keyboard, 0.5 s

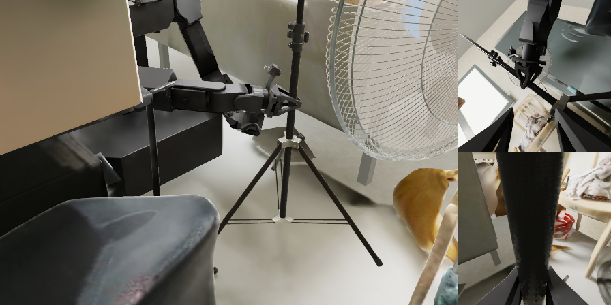R 194 591 1121, 98 16 11, 11 0 -99, 21. L 91 729 1276, 7 -63 -78, -25 74 -62, 48. Camera 394, 0 56 83, 100 0 0

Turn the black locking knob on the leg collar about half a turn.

R> d43 f23 w12 e13 x21 L> d2 f1 w4 q3
